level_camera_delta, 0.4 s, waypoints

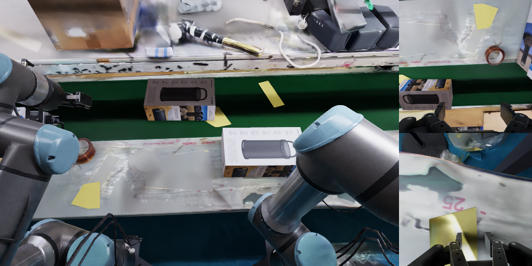R 520 956 426, 0 100 -1, -97 -1 -26, 43. L -367 545 463, 0 88 48, -100 -1 0, 88. Camera 972, 0 83 56, 100 0 0

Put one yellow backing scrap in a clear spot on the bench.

R498504499500500500489
